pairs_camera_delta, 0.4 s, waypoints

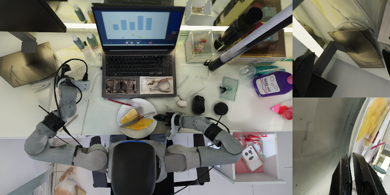R 45 93 835, -81 -5 58, -58 -5 -81, 5. L -346 -96 745, -43 -49 76, -31 87 38, 82. Camera 863, 5 -11 -99

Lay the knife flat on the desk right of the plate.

R: position x=-2 y=+2 z=+2 rotation rx=+0.9 ry=+1.5 rz=-1.4 grip=+17 | L: position x=+0 y=+0 z=+0 rotation rx=+0.1 ry=+0.0 rz=+0.0 grip=+1
